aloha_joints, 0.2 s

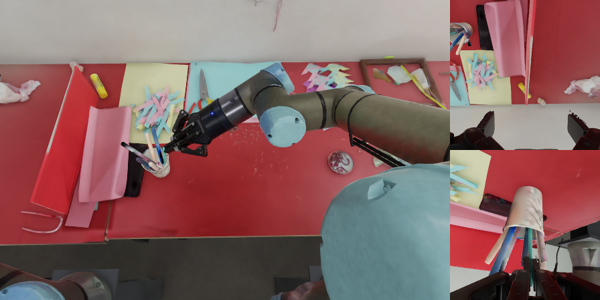R joints 99 -77 123 -114 -29 -122, 349 106 140, -32 83 -45, -91 -41 -11, 5. L joints 73 -126 113 -103 -83 -14, 372 380 406, 45 1 -89, 1 100 1, 87. Camera 70 -22 754, 41 -1 -91, -2 -100 1
[1.268, -2.200, 1.964, -1.794, -1.441, -0.243, 1.00, 1.720, -1.345, 2.147, -1.988, -0.507, -2.131, 0.06]

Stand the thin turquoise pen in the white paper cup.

[1.268, -2.200, 1.964, -1.794, -1.441, -0.243, 1.00, 1.722, -1.342, 2.149, -2.003, -0.515, -2.117, 0.30]
